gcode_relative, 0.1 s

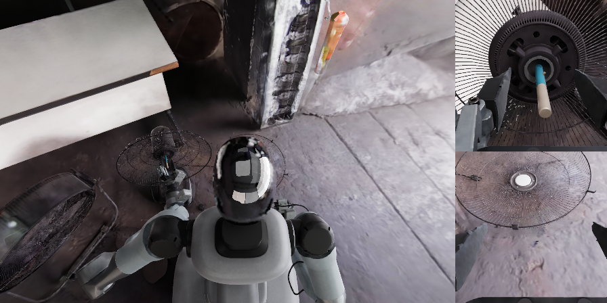R 286 -205 267, 79 13 -60, 15 -99 -3, 92. L 426 324 441, 96 27 -6, 14 -64 -75, 58. Camera -190 41 1591, 50 -1 -87, -1 -100 0

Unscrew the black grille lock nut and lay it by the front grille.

T2 G91 G1 X2.9 Y0.7 Z0.2 A0.0 B0.0 C0.0 S57.5
